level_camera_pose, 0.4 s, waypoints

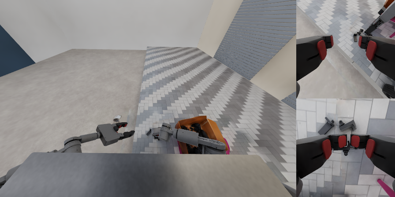R 125 979 403, -2 97 26, 100 0 7, 2. L -186 810 392, 56 66 50, 67 0 -75, 106. Base. Camera 1032, 1 70 72, 100 -1 0
R531745351498597526600500507002 L454703348556566550567500425106 B500500500

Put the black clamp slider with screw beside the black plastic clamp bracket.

R531751351498597526600500507001 L453703348556566550567500425106
